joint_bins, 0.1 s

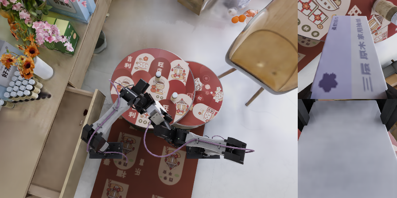R joints 74 76 43 -10 41 5, 202 -12 179, 79 35 -51, 57 -73 38, 54. L joints -39 96 88 -66 28 -77, 229 24 208, -11 -51 -85, 58 -73 36, 55. Camera 6 31 1262, 25 0 -97, 0 -100 0

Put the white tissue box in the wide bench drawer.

128 128 130 126 128 128 255 128 128 128 128 128 128 41
